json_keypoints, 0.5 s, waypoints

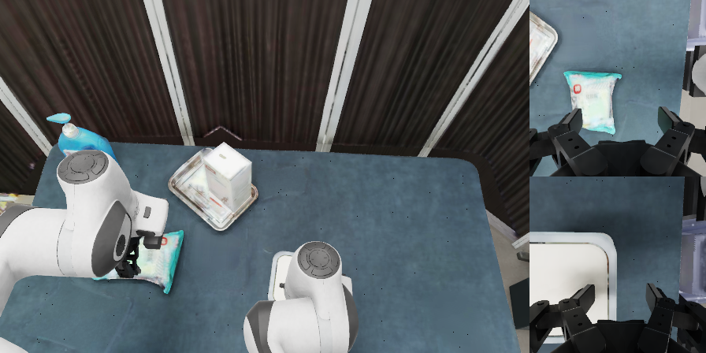R 249 -88 176, -5 2 -100, -100 7 5, 60. L 325 258 312, -3 0 -100, -100 -1 3, 85. Camera 57 -13 1129, 49 2 -87, 6 -100 1
{"right": {"points": [255.5, -90.0, 295.5, 289.2, -90.6, 173.7, 209.8, -85.3, 177.7]}, "left": {"points": [328.5, 257.7, 432.3, 272.1, 257.9, 314.0, 376.9, 258.5, 310.6]}}

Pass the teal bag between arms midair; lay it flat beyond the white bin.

{"right": {"points": [245.6, -85.2, 365.5, 279.3, -87.8, 243.6, 199.2, -81.3, 247.8]}}
